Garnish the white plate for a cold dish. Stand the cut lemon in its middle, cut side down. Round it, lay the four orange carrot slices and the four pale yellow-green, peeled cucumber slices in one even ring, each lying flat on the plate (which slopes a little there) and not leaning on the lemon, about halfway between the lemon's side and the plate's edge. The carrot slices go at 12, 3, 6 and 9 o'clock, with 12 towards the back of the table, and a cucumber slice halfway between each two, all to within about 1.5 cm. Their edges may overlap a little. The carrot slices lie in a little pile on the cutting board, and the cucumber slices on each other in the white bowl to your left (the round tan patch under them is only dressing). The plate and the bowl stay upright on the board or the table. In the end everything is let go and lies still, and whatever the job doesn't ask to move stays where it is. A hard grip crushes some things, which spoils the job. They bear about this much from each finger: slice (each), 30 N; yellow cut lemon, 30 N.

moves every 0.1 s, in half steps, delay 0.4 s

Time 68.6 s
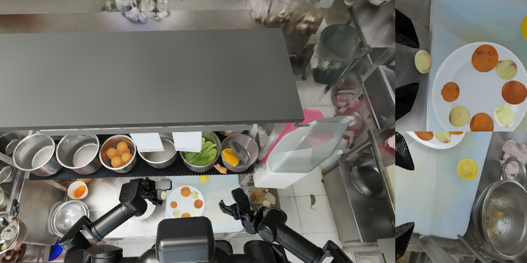C564 R546831320478579558593500536080e620746234 L460847326526597502506501400056e394771260

L506520501
L500510500
L502504498
hold
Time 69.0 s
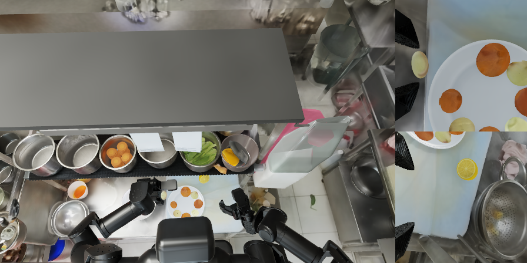C564 R546831320478579558593500536080e620746234 L460854327518598502505501400055e399773264

hold
L504498501500500500495
L508498503500500500495
L506498503500500500492
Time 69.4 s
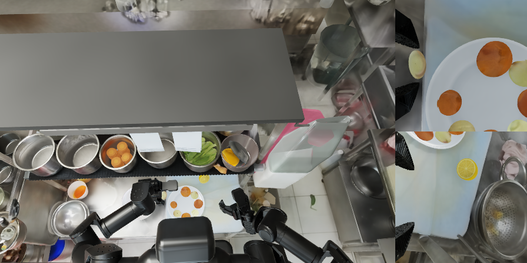C564 R546831320478579558593500536080e620746234 L460856327517598502505501400055e400774265

L502500502500500500492
L500500500500500500492
L500500500500500500492
L500498500500500500492
L500500500500500500492
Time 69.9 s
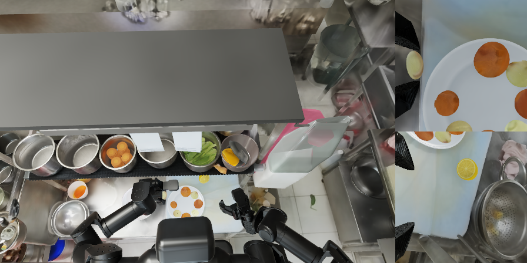C564 R546831320478579558593500536080e620746234 L461856327518598502505501400049e401774265

L500500500500500500495
L500500500500500500506
L500490500
L500478500
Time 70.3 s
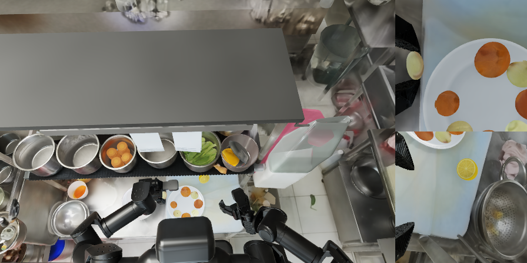C564 R546831320478579558593500536080e620746234 L461856327517598502505501400044e401774265

L500466502
L500460502
L506462499501512506500
L509468495502524514500
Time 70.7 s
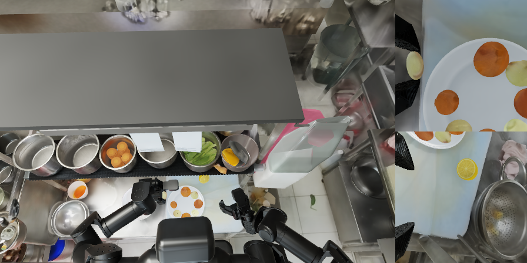C564 R546831320478579558593500536080e620746234 L461855327518598501506500400044e400774265

L511474496502526514500
L510480498502522512500
L506490501501512506500
L506496501
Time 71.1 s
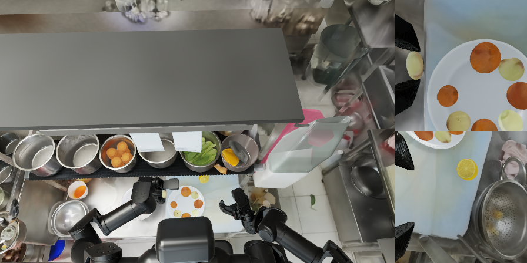C564 R546831320478579558593500536080e620746234 L462848326514599501500501400044e399772268

hold
hold
hold
hold
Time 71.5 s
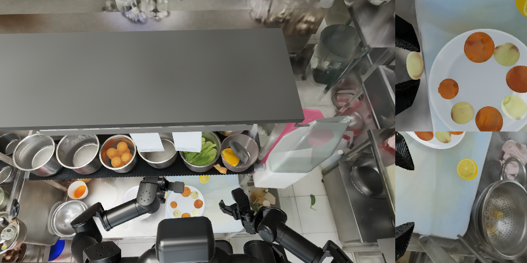C564 R546831320478579558593500536080e620746234 L463844326508600500488501401044e400769273

L508500499503510509500
L516498498506518515500
L531498499507528521500
L532498501510532526500
L536498501510536526500
L535498499510536528500e547474562
L534498501510534528500e553470565
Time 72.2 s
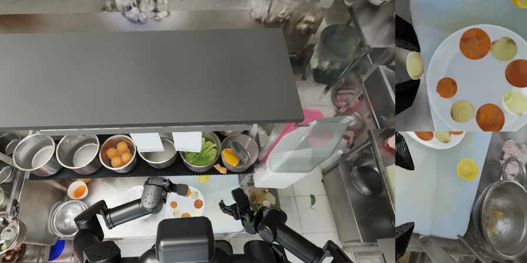C564 R546831320478579558593500536080e620746234 L465844326502600502482502402044e402769276

L531496507512536528500
L523508506509526520500
L520520501506518513500
L510524502503508507500e528492518
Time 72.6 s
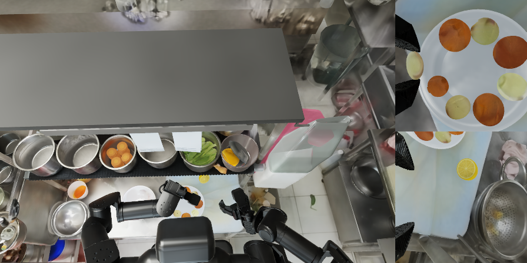C564 R546831320478579558593500536080e620746234 L473844325483598511456502410044e412767286

L506524501e520490515
L499510506
L500504502
hold
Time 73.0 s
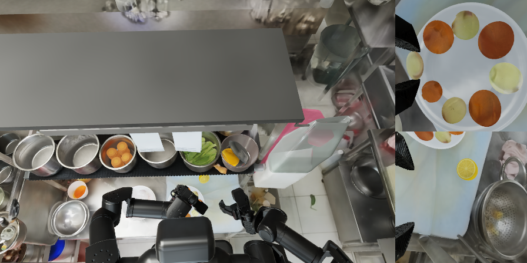C564 R546831320478579558593500536080e620746234 L478846325474595519442500419044e421765292

hold
L500500500500500500514
L500500500500500500510
L500500500500500500507
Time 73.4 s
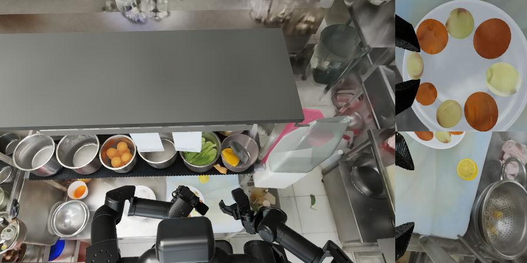C564 R546831320478579558593500536080e620746234 L478848326473594520441500419044e423764294

Le503492507
Le503492507
hold
R495502505 L501480494
